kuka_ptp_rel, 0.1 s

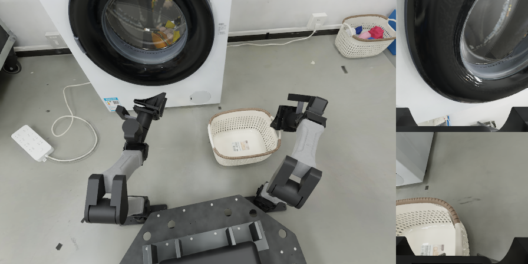R joints -35 75 62 -43 -34 -19, 288 -348 156, 69 21 -69, 1 -96 -28, 45. L joints -7 74 32 56 14 -85, 379 117 291, 91 -36 22, -26 -6 97, 45. Camera -180 18 950, 51 -3 -86, -8 -100 -2

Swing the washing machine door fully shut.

R: PTP_REL {A1 -0.72, A2 1.59, A3 5.26, A4 -4.33, A5 -0.44, A6 -0.74}
R: GRIP(44.8)
L: PTP_REL {A1 0.03, A2 0.10, A3 0.03, A4 0.07, A5 0.00, A6 0.00}
L: GRIP(45.1)
